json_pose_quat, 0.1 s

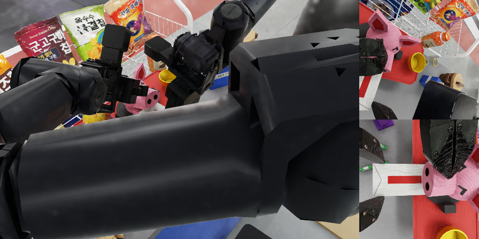R 364 -31 114, 24 -2 -97, -6 -100 0, 64. L 467 -23 183, 24 -73 -64, -95 -31 -1, 0. Camera -13 426 726, 44 -55 -71, -78 -62 0
{"right": {"position": [0.364, -0.031, 0.114], "rotation": [0.006, 0.992, -0.028, 0.121], "gripper": 0.064}, "left": {"position": [0.467, -0.023, 0.183], "rotation": [0.246, 0.731, -0.534, 0.346], "gripper": 0.000}}

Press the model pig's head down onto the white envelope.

{"right": {"position": [0.366, -0.031, 0.116], "rotation": [0.008, 0.992, -0.024, 0.126], "gripper": 0.023}, "left": {"position": [0.458, -0.022, 0.171], "rotation": [0.248, 0.733, -0.535, 0.340]}}
